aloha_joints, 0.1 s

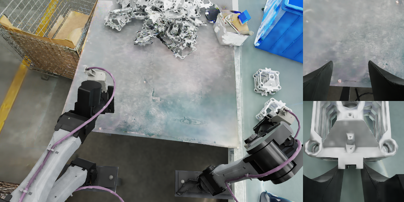R joints -53 104 27 48 -13 -9, 260 -520 11, 69 -54 -48, -61 -79 2, 27. L joints -15 56 40 -27 -11 -9, 278 185 154, 75 -1 -66, -1 -100 0, 58. Camera -24 -14 875, 39 2 -92, 5 -100 1
[-0.254, 0.973, 0.705, -0.464, -0.185, -0.162, 0.67, -0.927, 1.820, 0.467, 0.832, -0.223, -0.149, 0.31]

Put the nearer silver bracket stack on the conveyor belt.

[-0.254, 0.973, 0.705, -0.464, -0.185, -0.162, 0.67, -0.937, 1.840, 0.449, 0.830, -0.270, -0.160, 0.00]
